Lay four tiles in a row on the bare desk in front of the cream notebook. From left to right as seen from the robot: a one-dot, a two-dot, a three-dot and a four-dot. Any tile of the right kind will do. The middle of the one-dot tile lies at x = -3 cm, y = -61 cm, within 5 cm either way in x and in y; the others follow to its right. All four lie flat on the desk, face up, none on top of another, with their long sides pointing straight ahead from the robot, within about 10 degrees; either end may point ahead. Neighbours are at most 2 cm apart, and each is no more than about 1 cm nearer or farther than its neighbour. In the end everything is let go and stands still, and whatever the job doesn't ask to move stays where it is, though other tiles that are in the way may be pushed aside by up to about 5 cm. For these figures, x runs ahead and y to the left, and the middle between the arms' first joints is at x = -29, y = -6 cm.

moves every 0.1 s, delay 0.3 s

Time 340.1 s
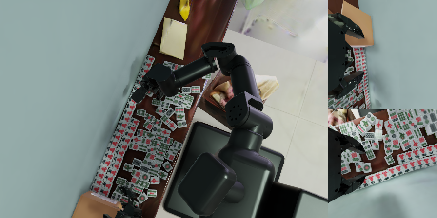C581 R484861327493599492422500562053e563769338 L441808204429557540549500587082e544799140

R496504504504493497500
R495504504505493497500
R497502502503495498500
hold
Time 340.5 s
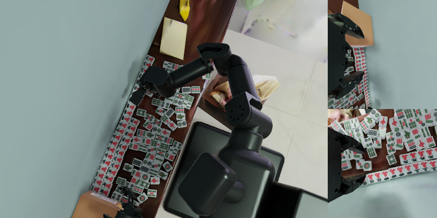C581 R482863328498600497417500556053e559769338 L441808204429557540549500587082e544799140

hold
hold
hold
R500504502
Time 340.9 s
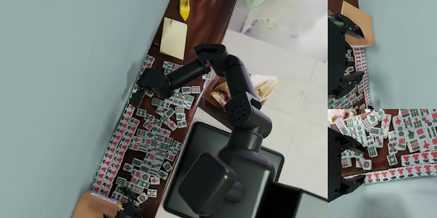C581 R481863329500600500414500551053e556769337 L441808204429557540549500587082e544799140

R500507503
R500509503
R500510501500501500500
R500510500
R501509499
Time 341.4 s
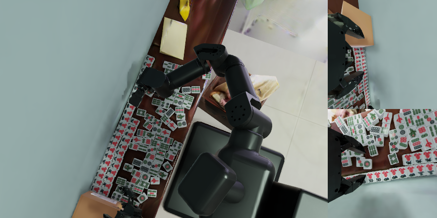C581 R481865330500600500414500551053e556769337 L441808204429557540549500587082e544799140

R501508499
R500508499
R500506498499500500481
R500503498499500500481
